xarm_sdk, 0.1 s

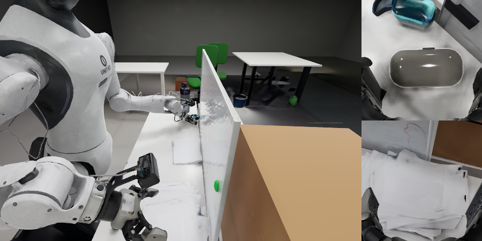R 363 -348 252, 80 21 -56, 27 -96 3, 120. L 437 525 16, 50 48 -72, 69 -72 0, 120. Camera 418 -589 646, -4 87 -49, 100 5 0
right.set_servo_cartesian([363.2, -348.4, 251.8, 176.4, -56.1, 18.7])
right.set_gripper_position(850)
left.set_servo_cartesian([436.5, 525.4, 16.1, 179.8, -44.0, 44.2])
left.set_gripper_position(850)

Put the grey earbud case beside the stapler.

left.set_servo_cartesian([436.6, 525.3, 16.1, 179.7, -44.0, 44.1])
left.set_gripper_position(824)
